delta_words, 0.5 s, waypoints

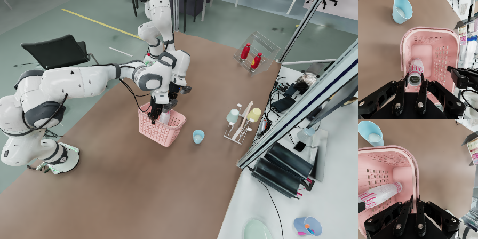R -145 823 496, -21 91 -37, -45 -42 -79, 14. L -71 868 632, -31 78 -54, -38 -62 -69, 38. Camera 1060, 0 85 53, 100 0 0

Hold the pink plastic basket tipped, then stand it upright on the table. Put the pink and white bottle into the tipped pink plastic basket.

R right 0 tipaway 1 close 14 L up 1 near 3 tipaway 0 open 36
